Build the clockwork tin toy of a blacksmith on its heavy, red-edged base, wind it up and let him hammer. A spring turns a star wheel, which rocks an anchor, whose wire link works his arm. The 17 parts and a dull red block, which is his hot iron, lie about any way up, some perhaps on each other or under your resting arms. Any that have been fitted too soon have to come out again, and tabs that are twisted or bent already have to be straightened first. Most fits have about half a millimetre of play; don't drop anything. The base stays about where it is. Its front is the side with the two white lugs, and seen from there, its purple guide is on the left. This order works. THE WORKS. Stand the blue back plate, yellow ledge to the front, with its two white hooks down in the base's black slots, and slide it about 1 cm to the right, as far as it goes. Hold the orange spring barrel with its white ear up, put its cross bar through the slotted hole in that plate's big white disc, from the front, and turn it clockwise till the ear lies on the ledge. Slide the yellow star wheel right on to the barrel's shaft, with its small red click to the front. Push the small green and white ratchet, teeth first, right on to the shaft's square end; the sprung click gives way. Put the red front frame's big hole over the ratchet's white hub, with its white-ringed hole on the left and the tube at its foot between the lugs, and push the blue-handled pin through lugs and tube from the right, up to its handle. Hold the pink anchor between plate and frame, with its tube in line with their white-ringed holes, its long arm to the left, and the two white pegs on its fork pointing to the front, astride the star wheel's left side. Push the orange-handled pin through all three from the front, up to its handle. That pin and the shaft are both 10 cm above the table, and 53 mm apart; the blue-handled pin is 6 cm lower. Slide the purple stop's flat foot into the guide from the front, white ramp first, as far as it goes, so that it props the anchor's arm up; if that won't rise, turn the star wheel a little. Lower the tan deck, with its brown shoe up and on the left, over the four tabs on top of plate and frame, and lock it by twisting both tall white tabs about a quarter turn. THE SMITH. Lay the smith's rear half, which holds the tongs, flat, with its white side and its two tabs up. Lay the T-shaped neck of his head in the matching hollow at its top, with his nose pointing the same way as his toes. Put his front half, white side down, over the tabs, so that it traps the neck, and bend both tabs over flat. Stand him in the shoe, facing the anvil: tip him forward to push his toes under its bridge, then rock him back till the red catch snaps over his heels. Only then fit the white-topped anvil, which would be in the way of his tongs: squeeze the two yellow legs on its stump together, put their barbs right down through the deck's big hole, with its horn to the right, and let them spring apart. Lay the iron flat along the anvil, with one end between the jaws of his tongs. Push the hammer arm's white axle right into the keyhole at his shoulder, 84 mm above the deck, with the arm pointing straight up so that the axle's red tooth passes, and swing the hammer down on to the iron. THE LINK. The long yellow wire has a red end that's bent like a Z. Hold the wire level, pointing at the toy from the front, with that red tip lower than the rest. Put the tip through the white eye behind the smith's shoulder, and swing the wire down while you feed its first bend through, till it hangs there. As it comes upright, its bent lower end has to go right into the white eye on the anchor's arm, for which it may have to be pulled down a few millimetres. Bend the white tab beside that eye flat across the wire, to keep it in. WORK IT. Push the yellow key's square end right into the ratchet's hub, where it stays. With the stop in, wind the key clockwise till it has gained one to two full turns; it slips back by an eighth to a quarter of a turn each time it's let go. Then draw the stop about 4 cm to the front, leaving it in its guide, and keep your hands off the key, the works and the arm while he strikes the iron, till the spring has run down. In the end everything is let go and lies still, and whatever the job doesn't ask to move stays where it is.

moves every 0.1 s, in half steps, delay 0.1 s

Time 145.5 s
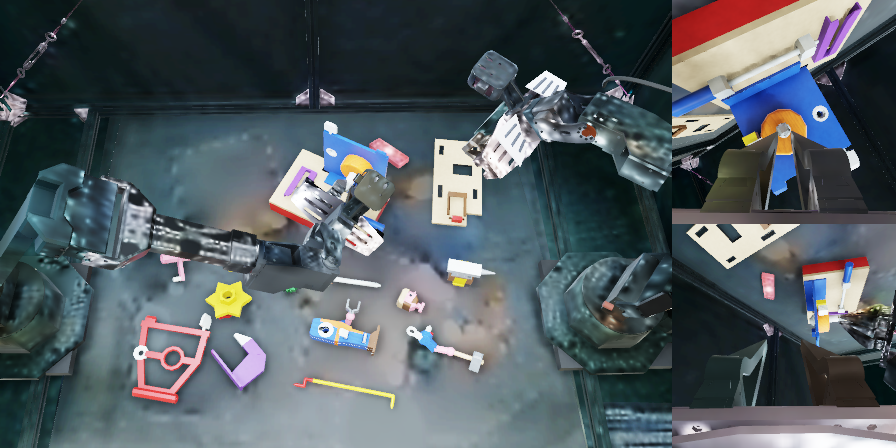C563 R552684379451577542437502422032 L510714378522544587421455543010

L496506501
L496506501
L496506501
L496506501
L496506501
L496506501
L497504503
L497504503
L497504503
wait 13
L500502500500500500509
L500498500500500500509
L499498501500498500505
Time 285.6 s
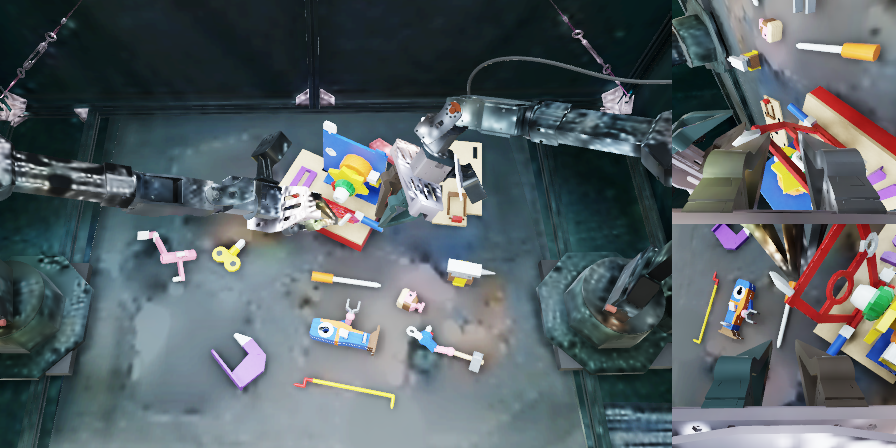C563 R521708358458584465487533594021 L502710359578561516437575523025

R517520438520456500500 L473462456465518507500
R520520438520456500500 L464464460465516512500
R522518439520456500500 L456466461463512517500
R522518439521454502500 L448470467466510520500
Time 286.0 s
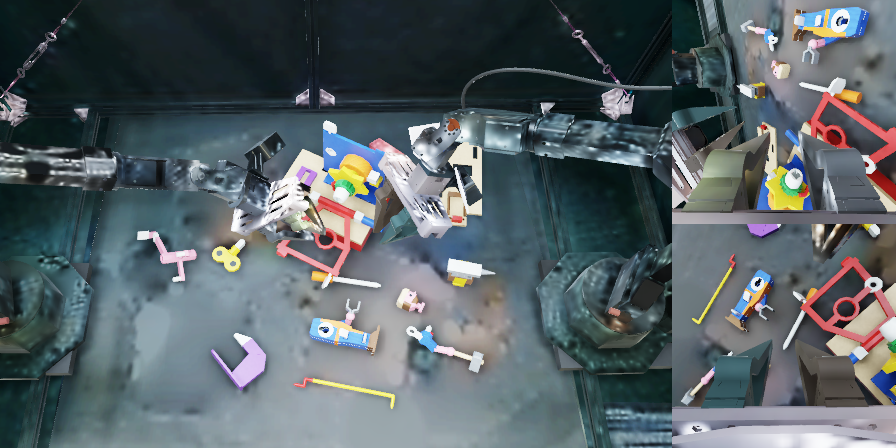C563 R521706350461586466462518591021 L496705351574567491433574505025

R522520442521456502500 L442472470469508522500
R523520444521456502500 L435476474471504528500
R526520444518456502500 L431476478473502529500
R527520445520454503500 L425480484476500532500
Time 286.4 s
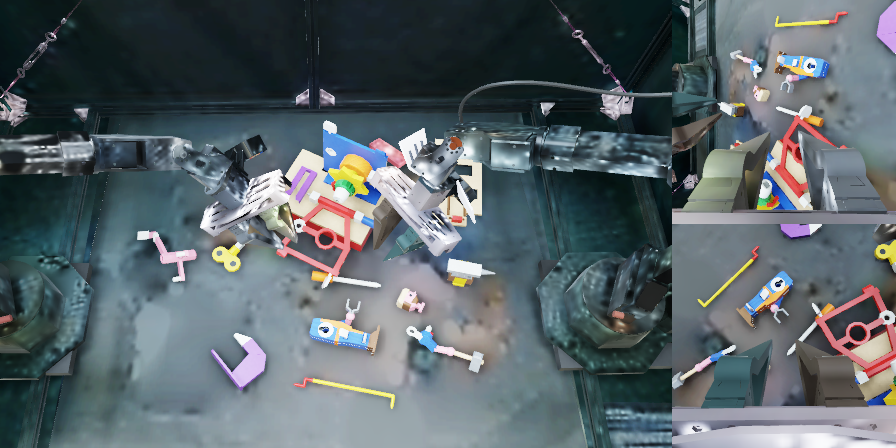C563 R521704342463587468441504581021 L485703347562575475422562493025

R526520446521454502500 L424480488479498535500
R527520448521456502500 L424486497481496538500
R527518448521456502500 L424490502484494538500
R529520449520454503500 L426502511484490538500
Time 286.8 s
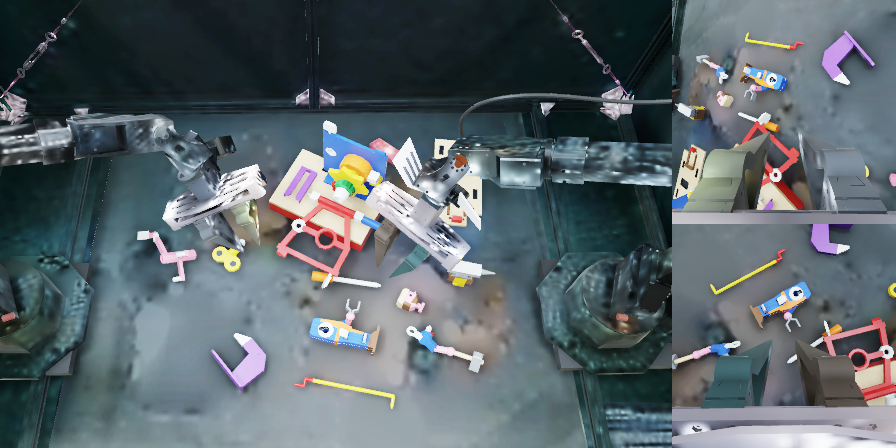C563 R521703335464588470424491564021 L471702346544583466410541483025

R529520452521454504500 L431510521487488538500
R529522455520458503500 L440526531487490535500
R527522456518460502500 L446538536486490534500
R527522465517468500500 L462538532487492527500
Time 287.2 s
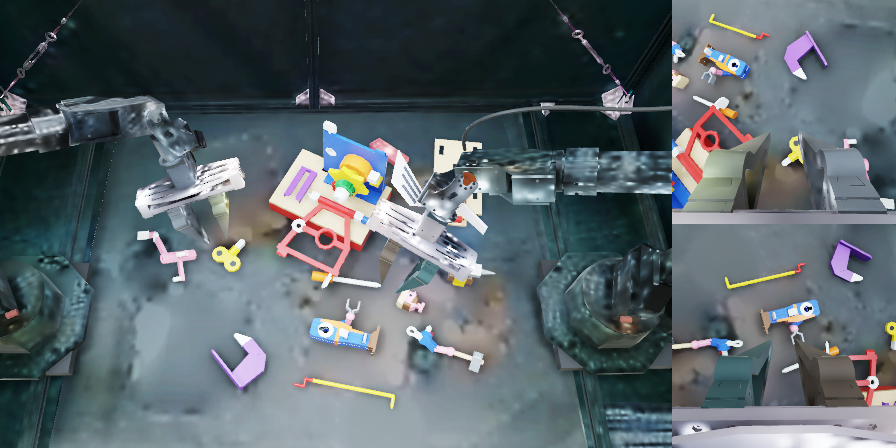C563 R522701329464589471413479544021 L458705350527588462405518474025

R527524468516470499500 L464542532487492524500
R527524468516470499500 L464544532487494524500
R527524471516470499500 L464544532487492524500
R524526476513476496500 L476530521489494517500
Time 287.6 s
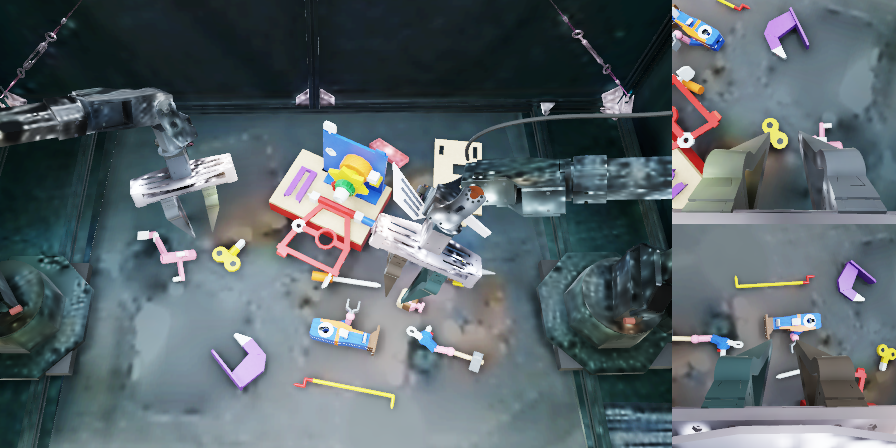C563 R523700325464589472409472529021 L451713357515589457405501469025

R523528480511478497500 L480524514490496513500
R524528482511480497500 L482522513490498513500
R524528482510480496500 L483520511491498511500
R524526482509482494500 L484516510491498508500
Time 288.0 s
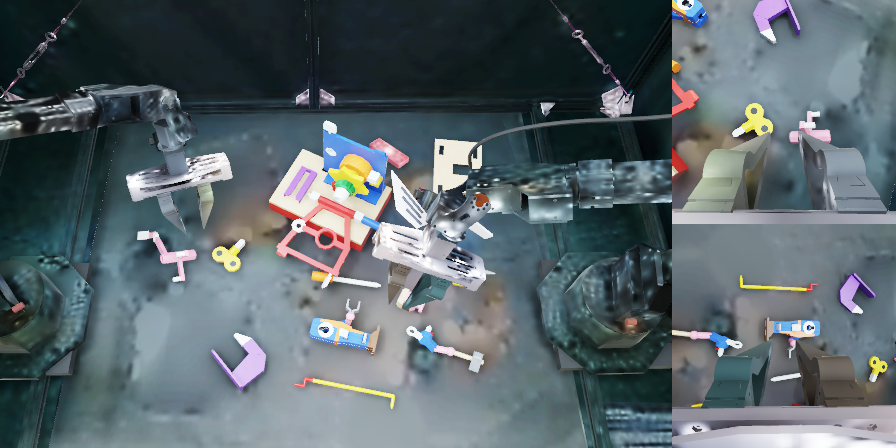C563 R524699322463589472407468520021 L447718360509588453406491466025

R521528485510484493500 L487514507493498507500
R523528486510486493500 L490512504493498507500
R523528486509486494500 L491510503493498507500
R521528487509486494500 L493510504494498506500
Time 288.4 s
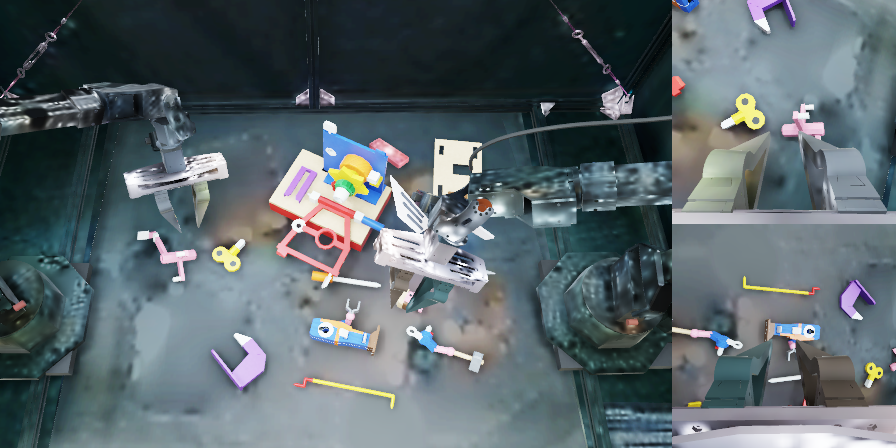C563 R524699321464589473407467515021 L444720362506587450408486465025

R521530487509486494500 L491508506494498506500
R521530487507486493500 L494506503494500503500
R518528490507488493500
R520530492506490492500
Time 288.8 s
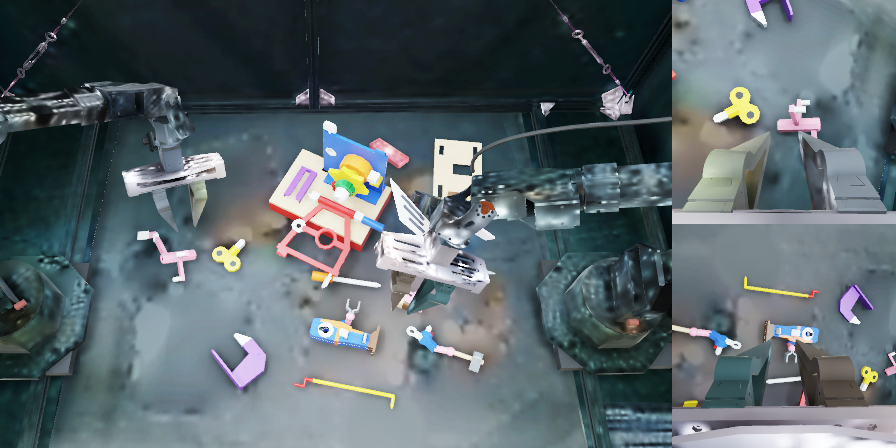C563 R525699320463589473407465511021 L442722363504586449408483464025

R518528493506492492500 L504500496
R518528493506492492500 L504498496
R518528493506492492500 L503498497
R517526494504494493500 L503498497
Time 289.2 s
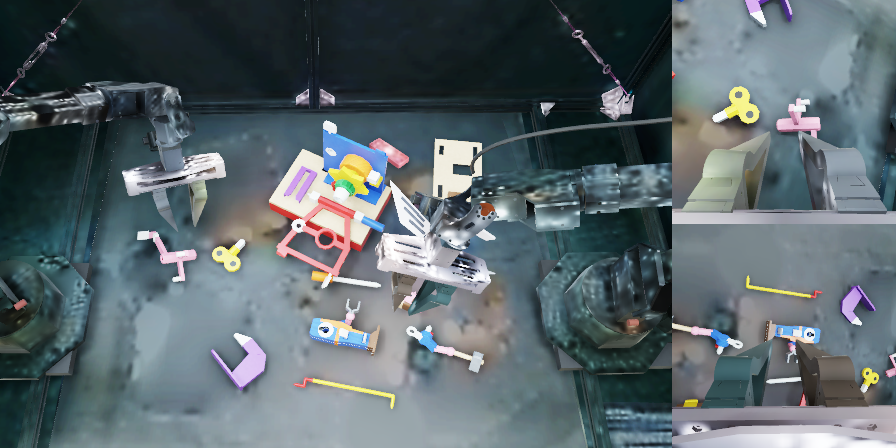C563 R525699320464589473407465510021 L442722363504585448408482464025

R510518496503496494500
R506512500
R503506500
hold
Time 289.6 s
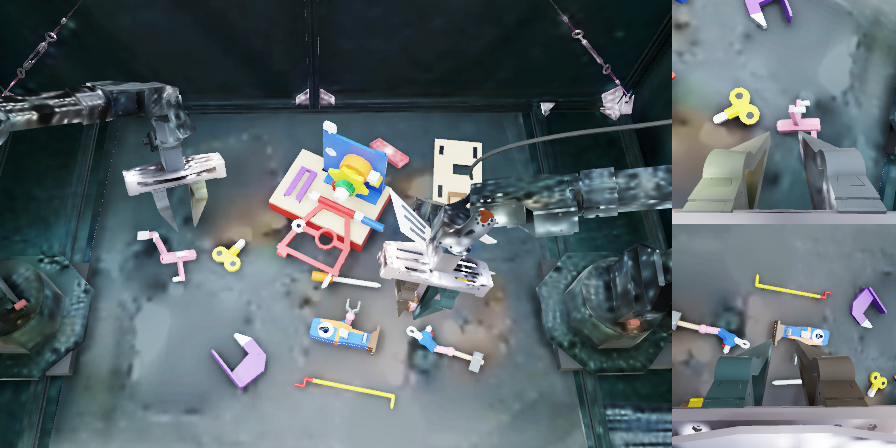C563 R527702319467591474406468507021 L442722363504585448408482464025

hold
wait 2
R503496492504490504500 L479518510493496510500
R507494482508478509500 L456536518484492518500
R507492479510476510500 L449538525483490520500
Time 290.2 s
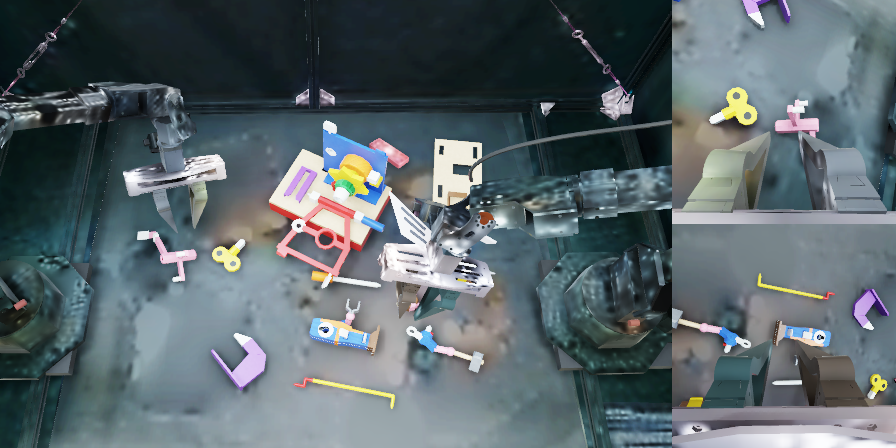C563 R527703319468591474405468505021 L442723363503584447408481465025

R507488476510476510500 L440538528480488522500
R509486477511474511500 L435540525479488524500
R507488479510476510500 L443534519480492520500
R509488477513472513500 L466518514489494511500
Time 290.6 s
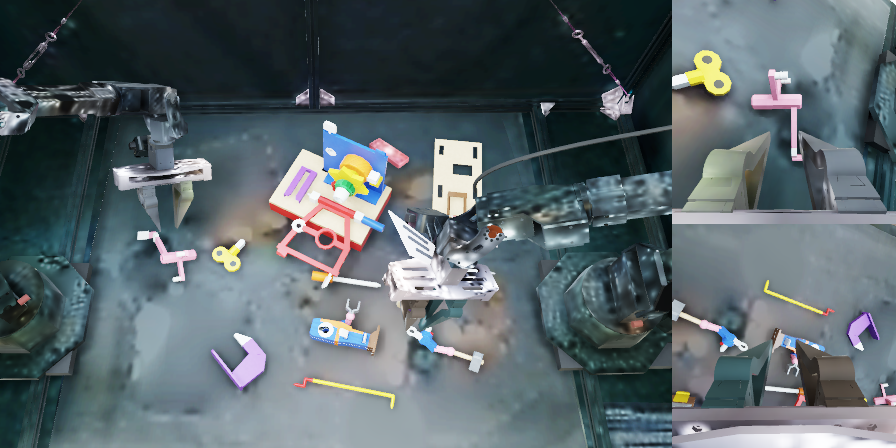C563 R529702314468591474408463485021 L431731367494576435415462463025

R512486475514468514500 L486506506496498504500
R513484470514464517500 L493500501
R513484470514464517500 L494498500
R514484472514464517500 L496498501
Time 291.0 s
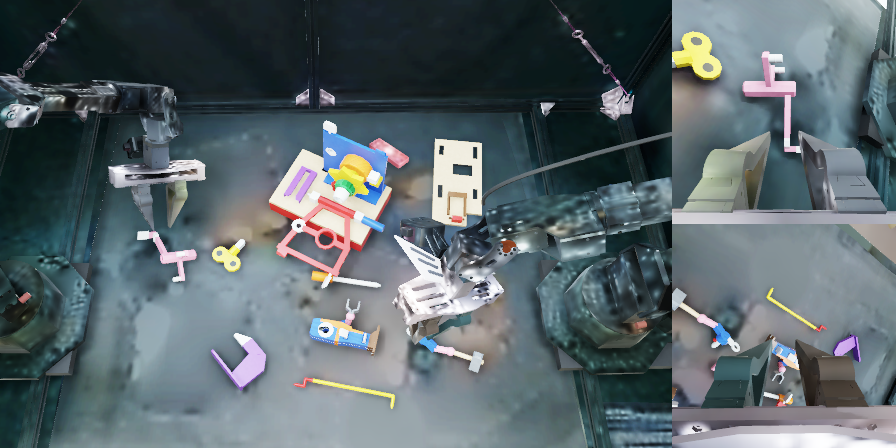C563 R531700310466591475415459466022 L429732368493574433417459463025

R514484472514464517500 L496498501
R514484472514462517500 L496498501
R514484472515462519500
R516484473515464519500
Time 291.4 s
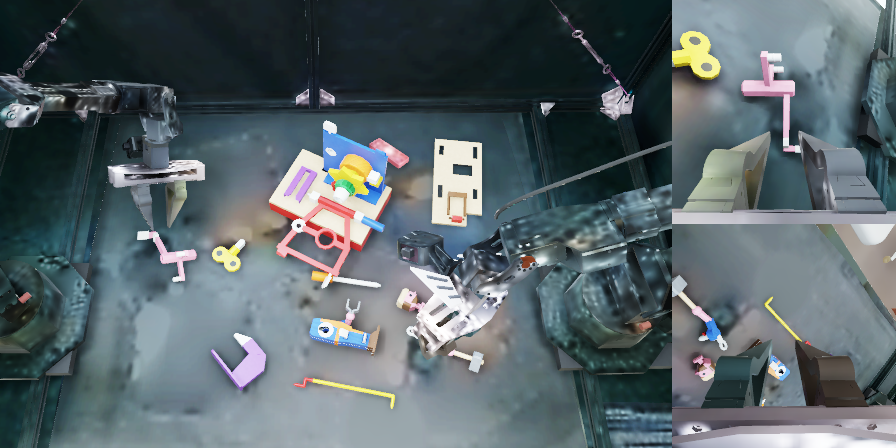C563 R533698304464590474432456441022 L428732368493574433417458463025

R516484473515464519500
R516484473514464517500
R516484473514462517500
R516484473514464517500
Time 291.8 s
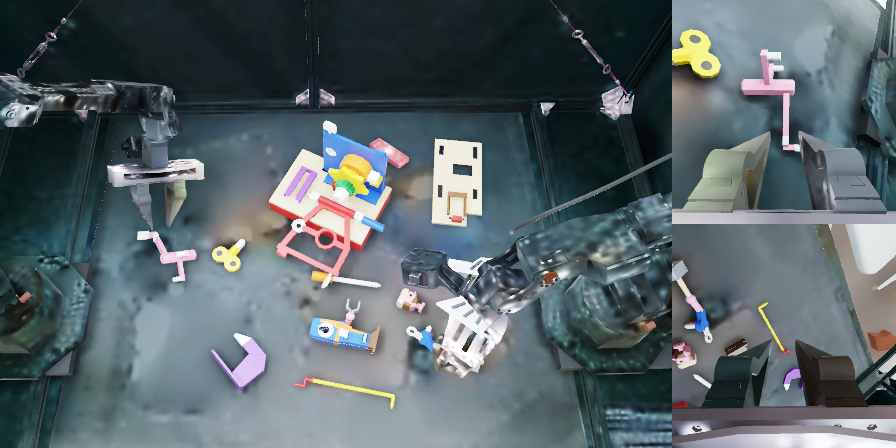C563 R536696299461588474453457423022 L428732368493574433417458463025

R514484475513464518500
R516484476514464520500
R516484476514464520500
R517484475514464520500
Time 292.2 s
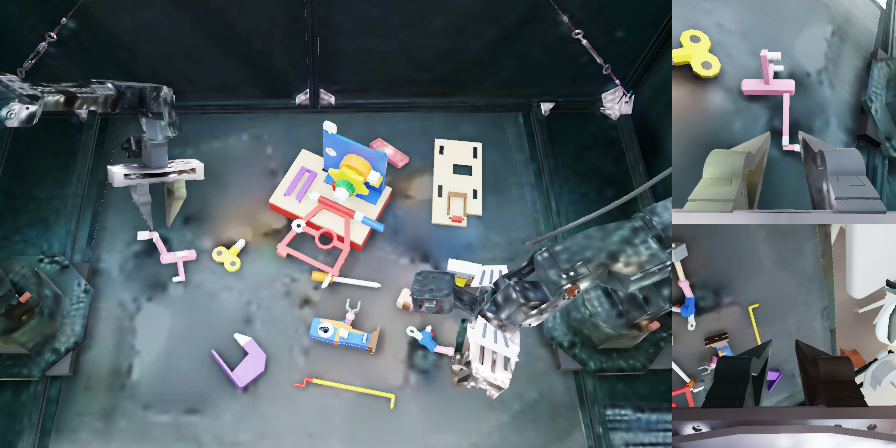C563 R540694294459587472477461411022 L428732368493574433417458463025

R517484475513464518500
R519484476513464518500
R517484478513464518500
R519484476513464521500
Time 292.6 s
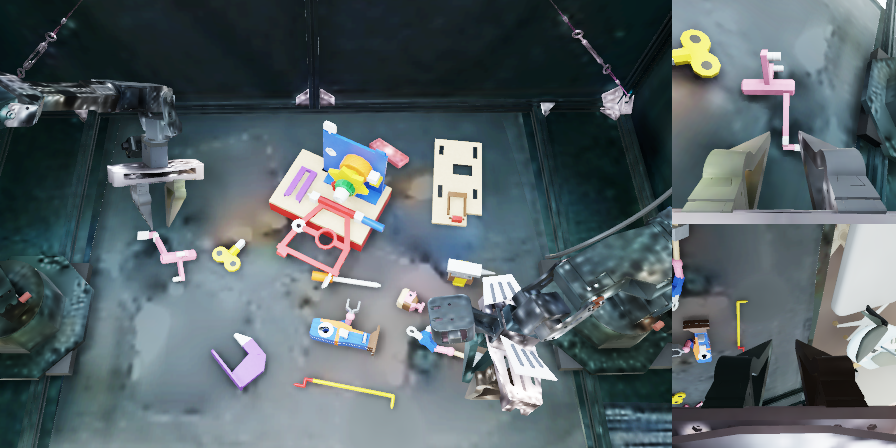C563 R543692290457585470502468405022 L428732368493574433417458463025

R519482476513464521500
R519482476513464521500
R517484478511466520500
R517484478511466520500
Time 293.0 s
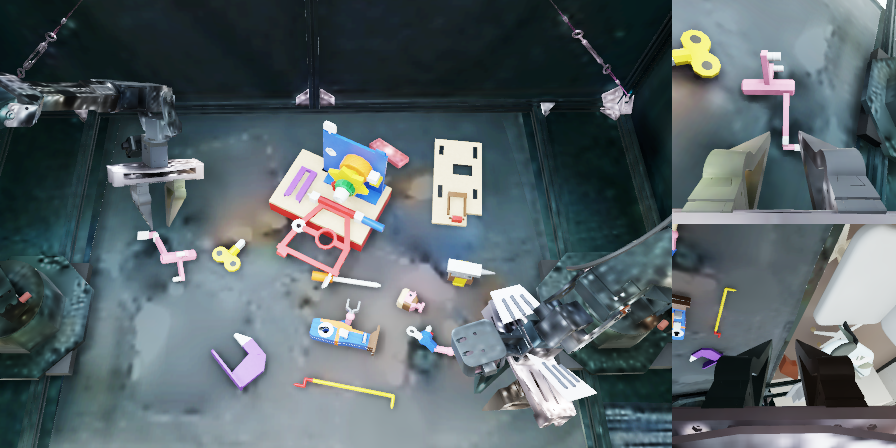C563 R547690285454583467528478407022 L428732368493574433417459463025

R519484479511464520500
R519482479511468520500
R517486483508474517500
R513488485508478514500
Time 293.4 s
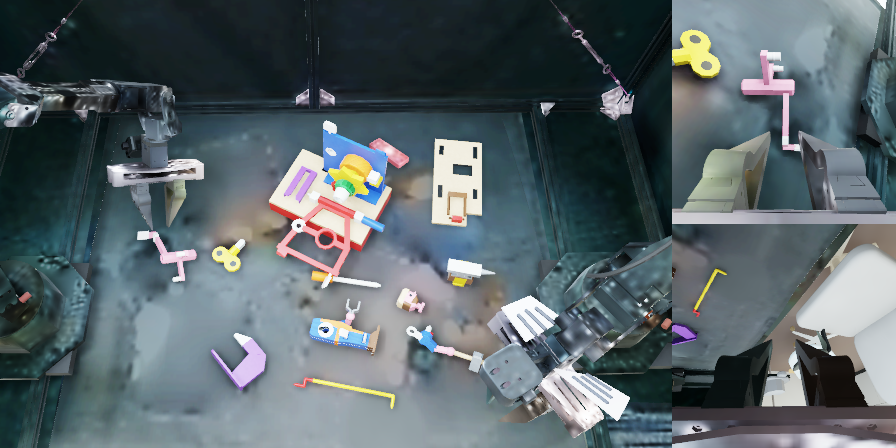C563 R551688282453580463550489414022 L428732368493574433417458463025

R506492492504486510500
R506494492503488509500
R506490492503486509500
R510490487504484510500
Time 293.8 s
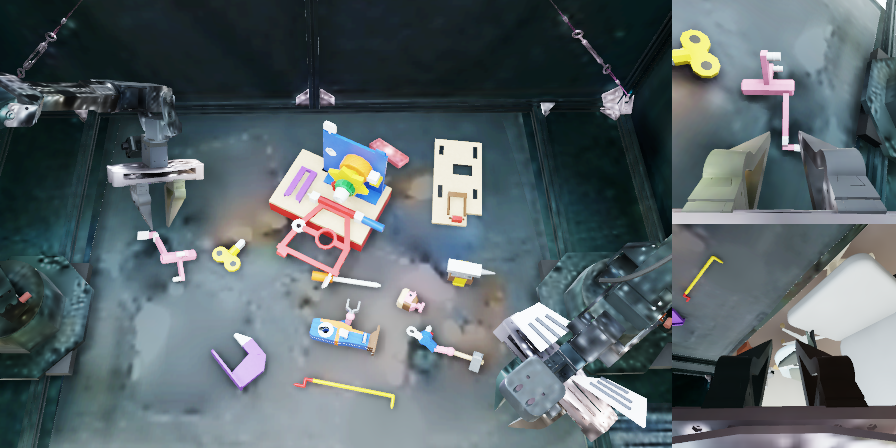C563 R553686280452579461559496419022 L428732368493574433417458463025

R510488487504484510500
R506492492501490507500
R501496496
R497496497
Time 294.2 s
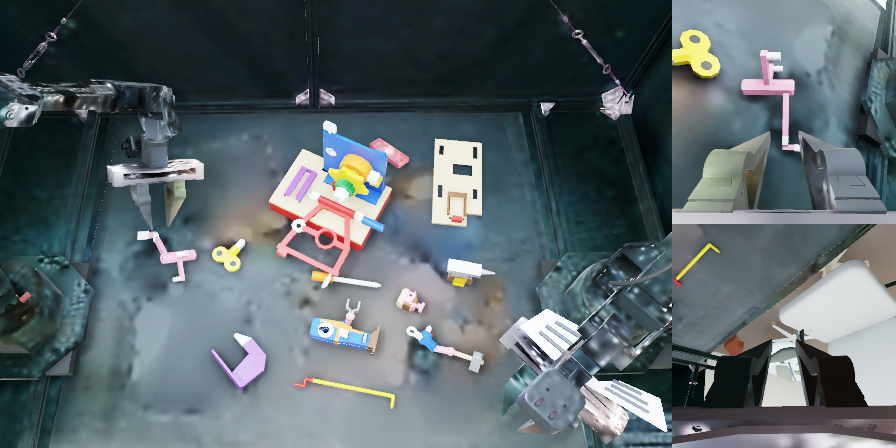C563 R554685279452578459566501425022 L428732368493574433417458463025

R497496497
R499496499
R497496497
R499496499
R499498499
R470504510511498500519 L503496503507506493500
R443510519523498497519 L504490507514512486500
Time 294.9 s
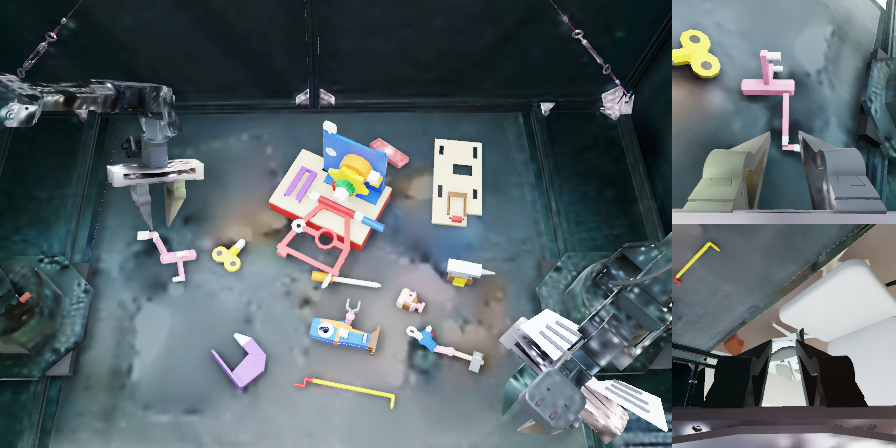C563 R554686278452578459567502426026 L428732368493574433417459463025

R431510524525500497510 L504488507516514487500
R426508531525500497500 L504486507516516487500
R425510532527498496500 L507486507517518486500
R425510535525500495500 L508486506519518485500
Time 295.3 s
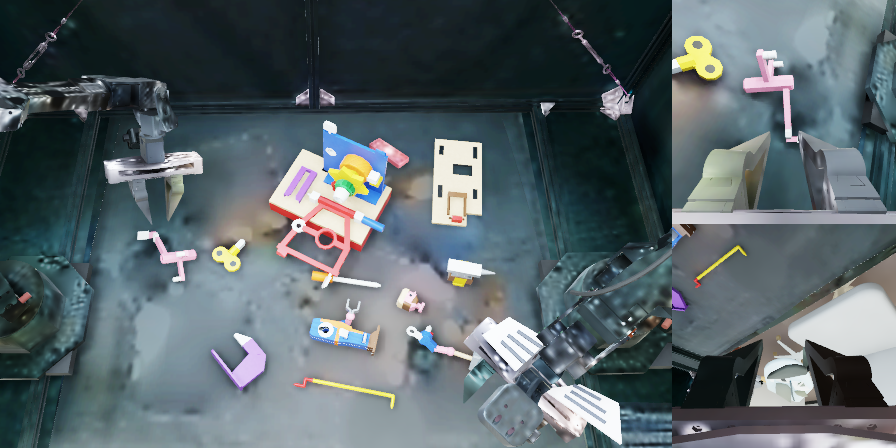C563 R544689282455585471569512429040 L429730371495580441411470466025

R425514540524500493500 L508486506517518486500
R426516545524498493500 L508486506517520486500
R425516549526498492500 L507486507517520486500
R447508535516500496500 L506490503513514490500
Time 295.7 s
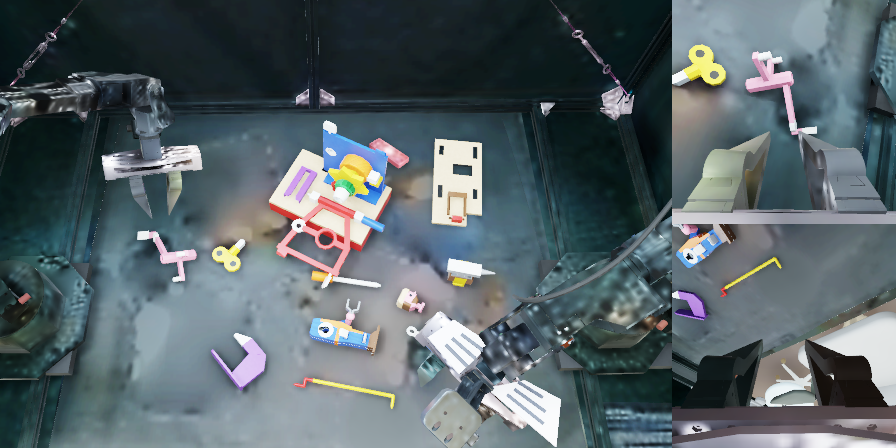C563 R532694288461591484572520434040 L430727372497586450406481473025

R452510536513500493500 L506490503511514492500
R446514545516498490500 L507488504513516490500
R437520556520498489500 L508486506516518487500
R453510543513500493500 L507490504513514490500
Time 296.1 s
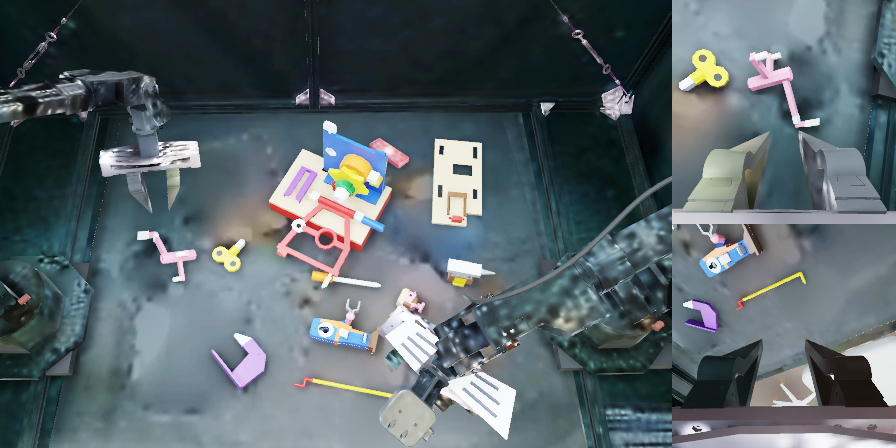C563 R523698295467594493575522438040 L430725373499590457403489479025

R457512542511500492500 L507490504513514490500
R453516549513498490500 L508488506514516489500
R446524562516498487500 L508484506517520489500
R460512551510500493500 L507490504511514492500
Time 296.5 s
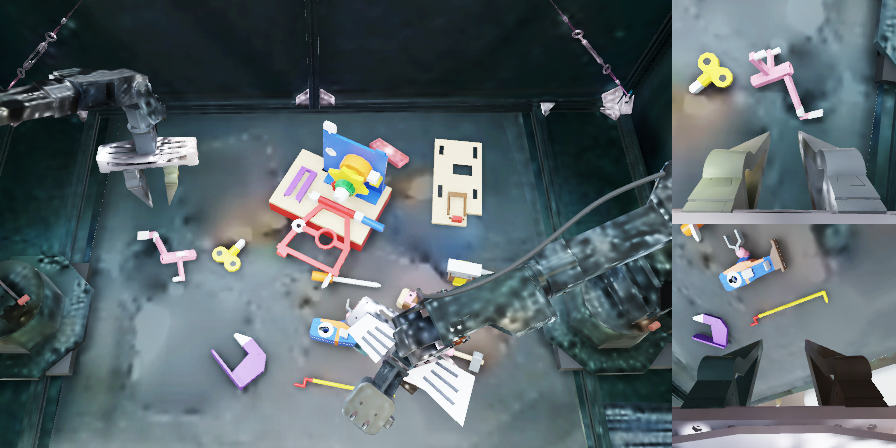C563 R516703302474597501579522442040 L431722375502593464401497487025

R464512549510498493500 L507488504511514492500
R461516555511496489500 L508486506516516490500
R456524566513498487500 L510484507517520489500
R467512552509502492500 L508490503513514493500
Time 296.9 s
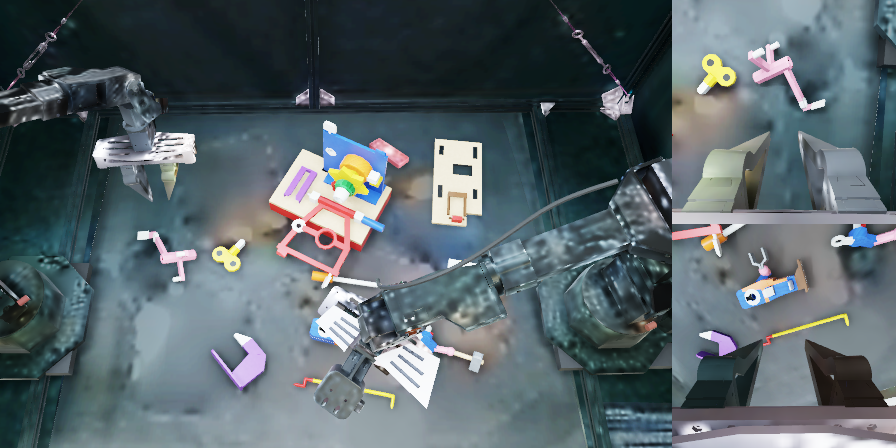C563 R510709310482598507582519447040 L432719376505596472400504495025

R471514554507500490500 L508490503513514493500
R470518558509496489500 L508486506516518490500
R465526573509498486500 L510482507517520489500
R474514556506500492500 L507488504513514493500
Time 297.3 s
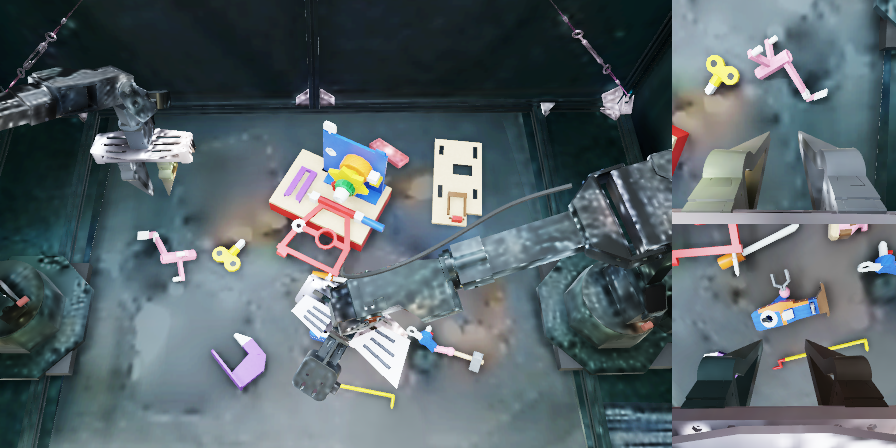C563 R505715318490599512585515450040 L432716377509597479401510504025

R477514556506500492500 L510488504513514493500
R477518559506498489500 L510484504517518492500
R477526573507498484500 L511482506518522490500
R478526580507498484500 L511480506520522489500
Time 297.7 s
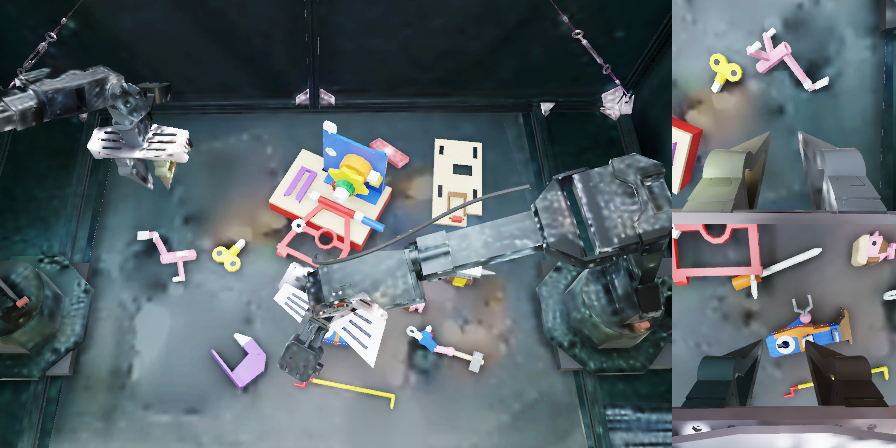C563 R502721327498599516588509453040 L433713378513598487402514513025

R482528582506498483500 L511478509520522489500
R482526576506498486500 L511478509521520490500
R488508551503500492500 L513472507524524490500
R491492528 L513468507526528489500
